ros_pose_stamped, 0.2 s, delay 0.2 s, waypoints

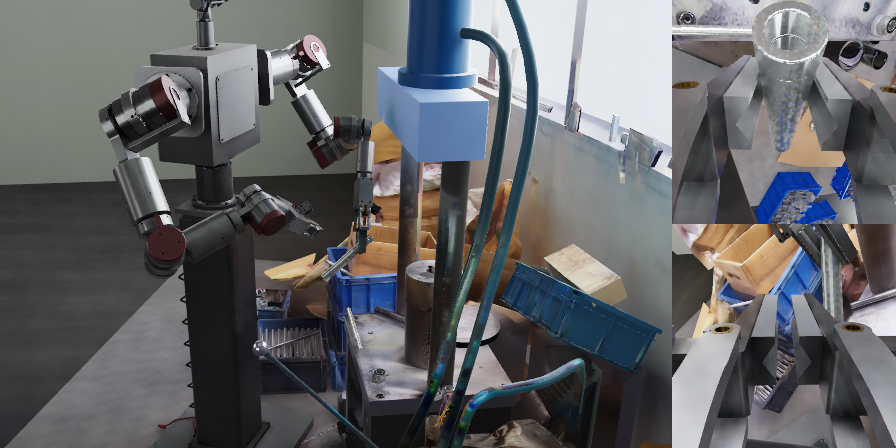R 248 0 334, 12 86 -50, 80 -38 -47, 8. L 333 128 238, 10 -43 -89, 47 -77 43, 24. Camera 936 -1740 1029, -32 88 -34, 94 34 0
right_pose: {position: {x: 0.2475, y: -0.0002, z: 0.3338}, orientation: {x: -0.786, y: -0.363, z: -0.268, w: 0.422}}
right_gripper: {position: 0.0080}
left_pose: {position: {x: 0.3335, y: 0.1283, z: 0.2378}, orientation: {x: 0.941, y: 0.250, z: -0.008, w: 0.229}}
left_gripper: {position: 0.0236}

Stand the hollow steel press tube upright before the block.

right_pose: {position: {x: 0.2476, y: -0.0004, z: 0.3305}, orientation: {x: -0.788, y: -0.368, z: -0.262, w: 0.418}}
right_gripper: {position: 0.0077}
left_pose: {position: {x: 0.4077, y: 0.0774, z: 0.1732}, orientation: {x: 0.963, y: 0.069, z: 0.182, w: 0.185}}
left_gripper: {position: 0.0000}
